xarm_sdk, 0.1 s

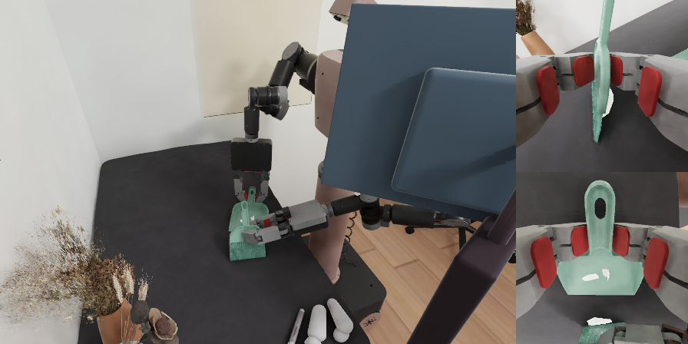R 352 -42 26, 4 7 -100, -91 43 0, 23. L 445 154 72, 95 -21 -25, -29 -88 -37, 11. Camera 639 814 784, -28 -78 -56, -94 34 0
right.set_servo_cartesian([351.7, -42.1, 26.4, -179.8, 4.4, -115.1])
right.set_gripper_position(183)
left.set_servo_cartesian([444.6, 154.2, 71.5, -123.8, -63.2, -71.5])
left.set_gripper_position(87)

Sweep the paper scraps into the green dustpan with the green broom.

right.set_servo_cartesian([351.7, -42.3, 26.4, -179.8, 4.4, -115.1])
right.set_gripper_position(181)
left.set_servo_cartesian([433.8, 126.0, 71.6, -124.0, -63.3, -72.7])
left.set_gripper_position(85)
